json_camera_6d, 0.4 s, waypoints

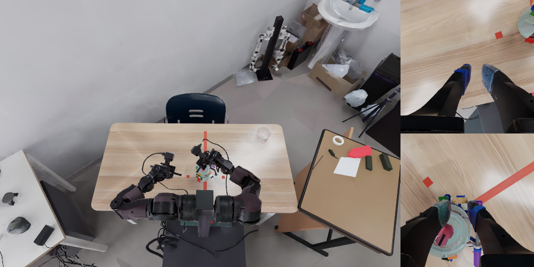R -3 164 1318, -38 20 90, 57 -72 40, 20. L -164 198 1224, 12 12 99, 96 25 -14, 13. Camera 1337, 0 -51 -86
{"right": {"position": [-0.003, 0.164, 1.318], "rotation": [-0.731, -0.663, -0.161, 0.565, -0.721, 0.401], "gripper": 0.020}, "left": {"position": [-0.164, 0.198, 1.224], "rotation": [0.266, -0.960, 0.089, 0.957, 0.252, -0.144], "gripper": 0.013}}

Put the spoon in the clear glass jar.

{"right": {"position": [-0.004, 0.163, 1.318], "rotation": [-0.731, -0.661, -0.169, 0.563, -0.724, 0.400], "gripper": 0.033}, "left": {"position": [-0.164, 0.198, 1.224], "rotation": [0.269, -0.959, 0.088, 0.956, 0.255, -0.146], "gripper": 0.013}}
